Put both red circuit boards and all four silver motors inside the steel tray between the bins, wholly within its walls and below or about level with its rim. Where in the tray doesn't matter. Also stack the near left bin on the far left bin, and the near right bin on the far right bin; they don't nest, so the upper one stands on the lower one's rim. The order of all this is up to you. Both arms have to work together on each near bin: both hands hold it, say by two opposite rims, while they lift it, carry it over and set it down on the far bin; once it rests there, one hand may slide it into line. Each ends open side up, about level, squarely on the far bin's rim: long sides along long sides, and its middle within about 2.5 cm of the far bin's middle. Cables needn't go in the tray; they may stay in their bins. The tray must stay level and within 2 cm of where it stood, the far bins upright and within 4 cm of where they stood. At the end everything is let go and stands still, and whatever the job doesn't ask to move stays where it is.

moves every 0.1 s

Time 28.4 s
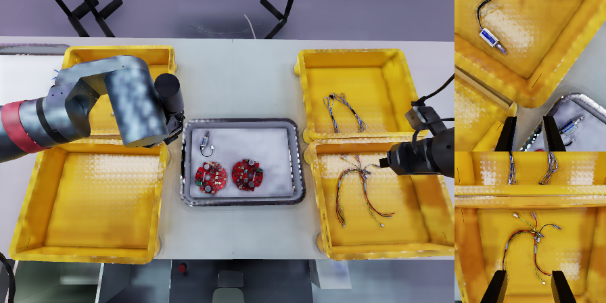C573 R595618279499599510600501502045e598574211 L453631305487598518576498565024e406557263

L456501517491460493500
L454503518492459491500
L451504520493460490500
L454507518496467492500e493503490
L459509516498474494500e497505492
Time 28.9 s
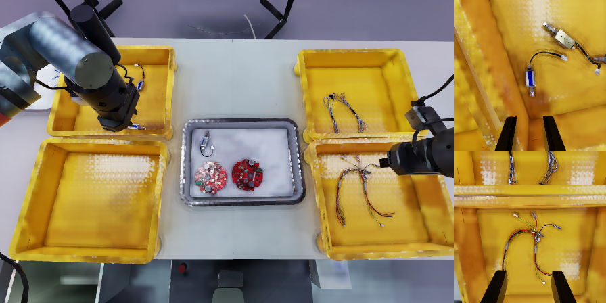C573 R595618279499599510600501502045e598574211 L430633314498600500519500598024e401555260

L478513507498486496500
L491513503499495498500
L500508500
L499503499
hold
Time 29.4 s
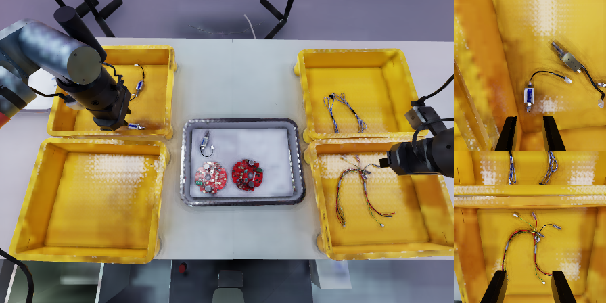C573 R595618279499599510600501502045e598574211 L426637316501600499511501599024e402557259

hold
L498508500500497499500
L495515500501494498500
L495522499500493497500
L497526500500494497500
L500521499500497499500
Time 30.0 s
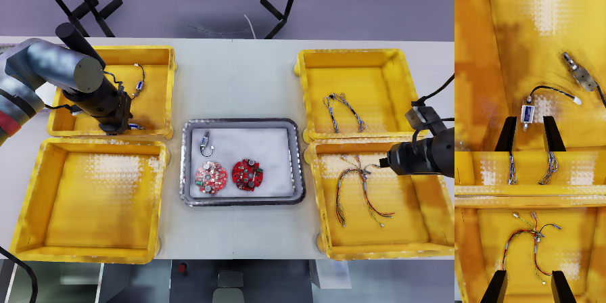C573 R595618279499599510600501502045e598574211 L425646316505600500502500600024e404560258

L501515499
L501511500
L501509500
L500505500
L500502500
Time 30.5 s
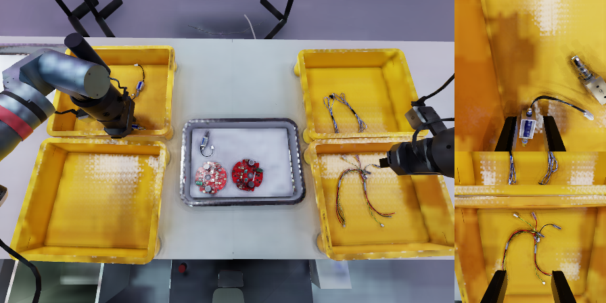C573 R595618279499599510600501502045e598574211 L425651316504600500501500600024e406562258

hold
hold
hold
L500500500500500500476
L500500500500500500476
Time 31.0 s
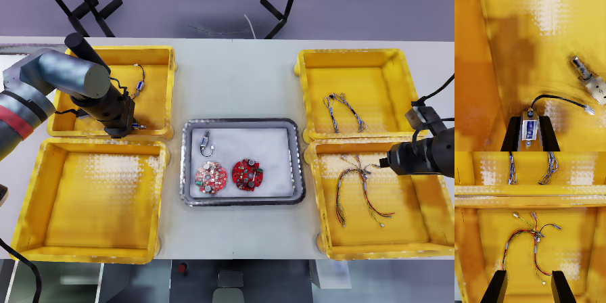C573 R595618279499599510600501502045e598574211 L425651316504600500502500600015e406562258

L500500500500500500485
L500500499500500500485
L500500499500500500485
L499493500
L499485500
L500466501500501500490
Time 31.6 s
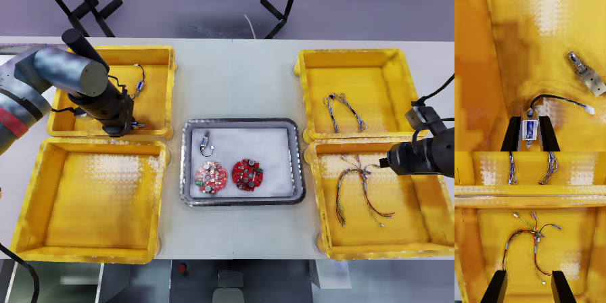C573 R595618279499599510600501502045e598574211 L425648316504600500502500600015e405561258

L501452500500503500490
L508451500501505500490
L517456497501506500490
L537474492501508500490
L552489488501510500490
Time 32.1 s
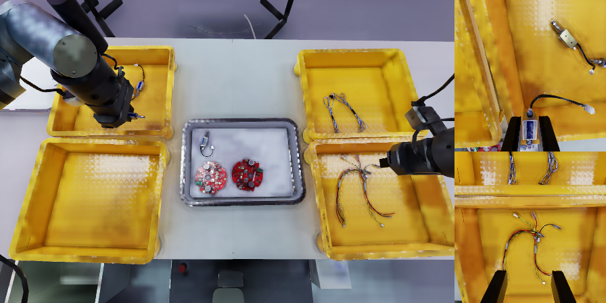C573 R595618279499599510600501502045e598574211 L433628314504600499510500599015e399555258

L565502483500513499490
L567507483501515499490e531522510
L569511482500515499490e537523510
L570512482500514499490
L568513483500514500490
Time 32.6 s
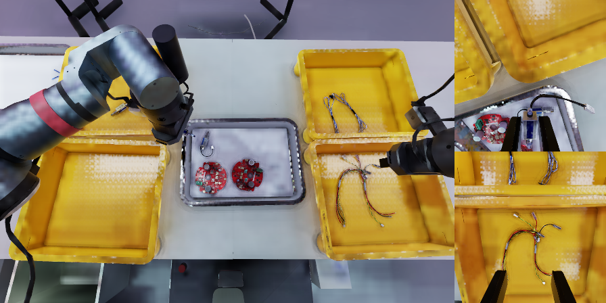C573 R595618279499599510600501502045e598574211 L470633304504600498537500593015e417565264

L567514482500513500490
L563516483500510499490
L557517485500509499490
L537522491500506500490
L521526495500504500490
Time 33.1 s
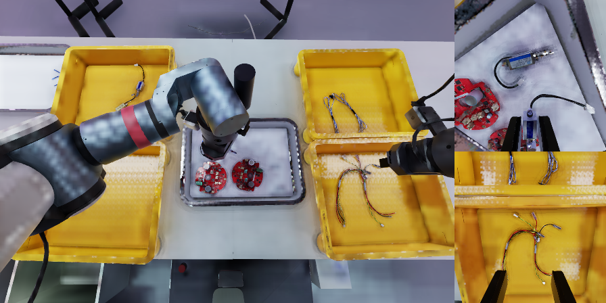C573 R595618279499599510600501502045e598574211 L496641297504600498550500586015e437570267

L506523498
L503517498
L500511500
L500507499
L500503499
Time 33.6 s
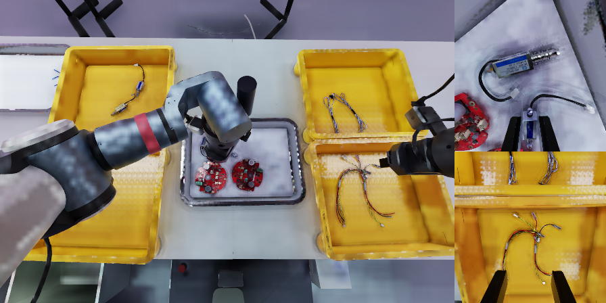C573 R595618279499599510600501502045e598574211 L497650297504600498551500586015e441572265

hold
hold
hold
L500500500500500500514
L500500500500500500514
L500500500500500500511
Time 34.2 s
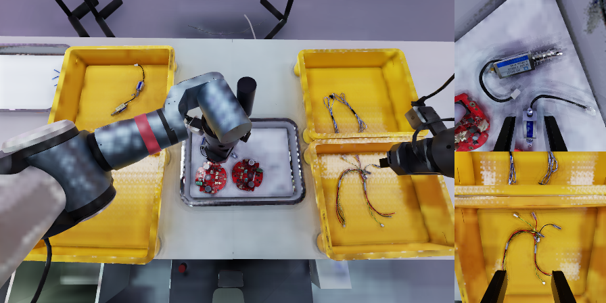C573 R595618279499599510600501502045e598574211 L497650296504600498551500586027e441572265

hold
hold
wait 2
L500494500
L500487501
L495472504501504500500
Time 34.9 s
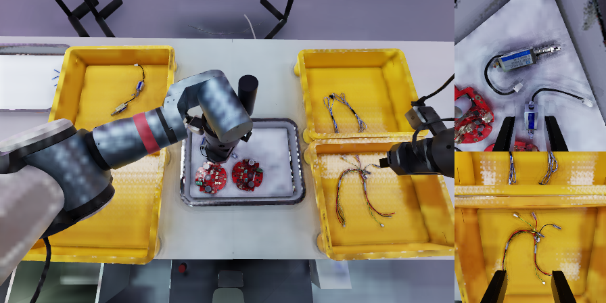C573 R595618279499599510600501502045e598574211 L497648296504600497552501585027e440572266

L490459506501509501500
L474462513502517501500
L460470519503522502500
L444481524503528504500
L440488525504534503500
